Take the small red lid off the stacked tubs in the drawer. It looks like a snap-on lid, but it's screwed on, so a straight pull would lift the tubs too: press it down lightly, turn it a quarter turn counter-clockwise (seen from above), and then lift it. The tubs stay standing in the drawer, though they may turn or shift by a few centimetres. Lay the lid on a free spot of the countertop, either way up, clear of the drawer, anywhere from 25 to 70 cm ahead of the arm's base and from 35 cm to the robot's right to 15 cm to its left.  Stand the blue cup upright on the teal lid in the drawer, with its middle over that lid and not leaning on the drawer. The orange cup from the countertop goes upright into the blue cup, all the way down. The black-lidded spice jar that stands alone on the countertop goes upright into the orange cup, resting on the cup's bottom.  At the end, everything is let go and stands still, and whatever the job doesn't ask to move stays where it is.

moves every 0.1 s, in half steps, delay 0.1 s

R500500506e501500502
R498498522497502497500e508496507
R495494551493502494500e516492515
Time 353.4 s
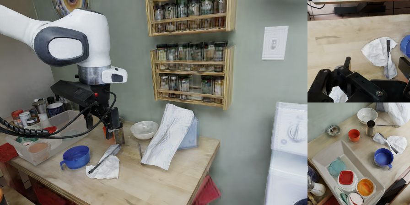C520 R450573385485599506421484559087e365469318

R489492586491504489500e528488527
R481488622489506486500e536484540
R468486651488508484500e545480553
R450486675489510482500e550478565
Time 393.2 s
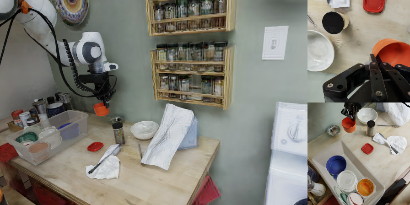C520 R430584480500600501407500537004e395472374

R397482488
R396490486498506499496
R396492486498506499496
R394492485498506499496
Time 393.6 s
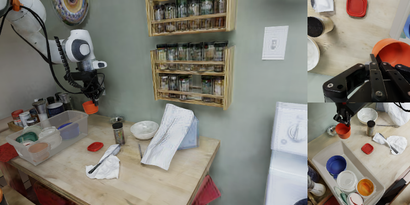C520 R417582481500600500407500536004e392471373

R398490485498506499496
R398490485500506500496
R400490485500506500496
R406492485500506500496
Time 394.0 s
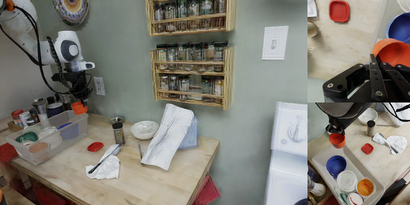C520 R403582483499600500407499536004e388470373

R430492483500506500496
R440494484498506499496
R451494483499506498496
R455494484499506498496
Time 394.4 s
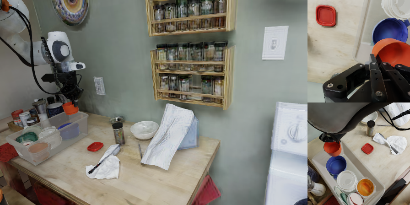C520 R391582483499600500407499536004e386470373

R457494483
R463494483
R470494483
R476494482
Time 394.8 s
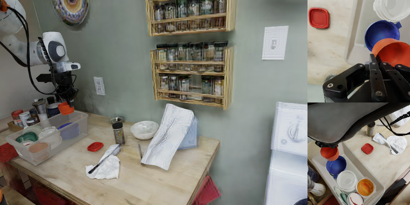C520 R386582484499600500407499537004e385470373

R478494483
R478494483
R478496483
R484496483
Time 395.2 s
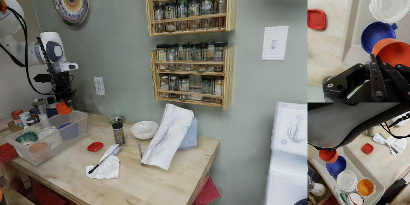C520 R383582484499600501407499537004e384470373

R489496482
R494496484
R497496482
R496496484
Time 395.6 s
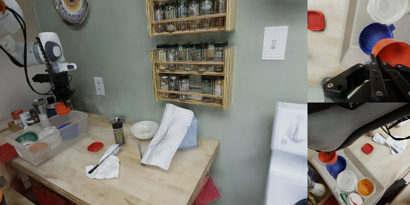C520 R381582484499600500407499538004e384470373

R500494487
R501494490
R504496495
R503498497
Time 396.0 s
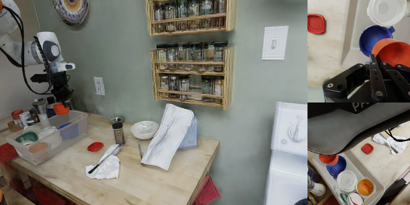C520 R381581482500600500408500539004e383469372

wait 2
R501502502
R501502502
R501502502
R501502502
R501502502
R501502504
R501502504
R503532503
R503562503
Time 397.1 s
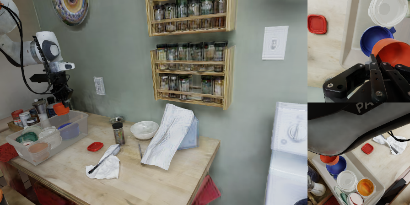C520 R381581481501600499408501539004e383469371

R503580505
R500598508
R497600512
R494594513
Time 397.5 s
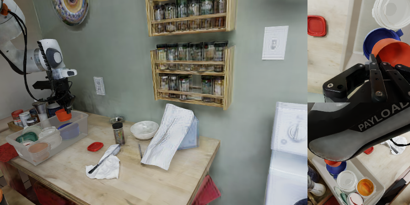C520 R383591480501600498408502538004e385471375

R492568512
R492556514
R494546515
R494542513
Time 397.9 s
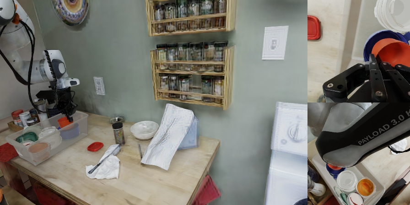C520 R383601480501600498408502538004e388474380

R494540513
R493538510
R492532512
R493530510
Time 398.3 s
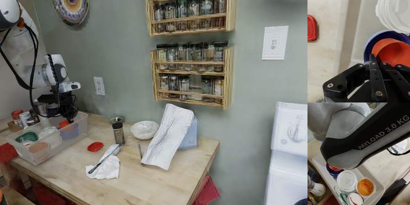C520 R383606480501600498408502538004e389475383

R493528510
R495528511
R495524511
R495518511
